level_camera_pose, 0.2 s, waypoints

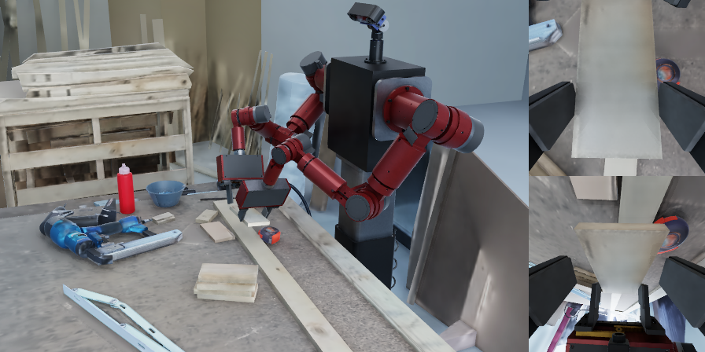R -71 743 1811, 8 88 -47, 90 14 41, 78. L -35 763 1735, -30 86 41, 90 11 43, 73. Camera 893, 0 34 94, 100 0 0
R482686703508588453590514541078 L491691684470586541590511543073

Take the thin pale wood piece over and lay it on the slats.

R482685703508588453590514541078 L491691684470586541590511543066
